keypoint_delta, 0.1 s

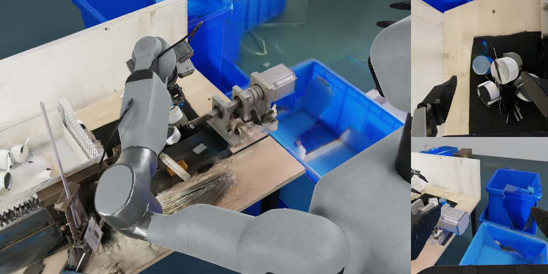R 449 685 1088, -81 27 52, 54 1 84, 100. L -97 907 1056, 3 81 58, 55 47 -69, 74. Camera 1077, 0 72 69, 100 0 0

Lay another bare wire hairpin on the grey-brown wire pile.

L476533492504504485487511489
